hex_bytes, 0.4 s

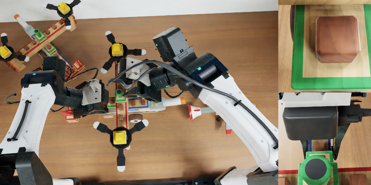R -36 590 244, -79 62 -2, -1 2 100, 41. L -120 710 230, 71 70 4, 6 -1 -100, 32. Camera 893, -1 93 36, 100 1 0

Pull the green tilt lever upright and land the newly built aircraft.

7CE7AB6E78617E180D8F47FF80A80980C7FC7FBFFF
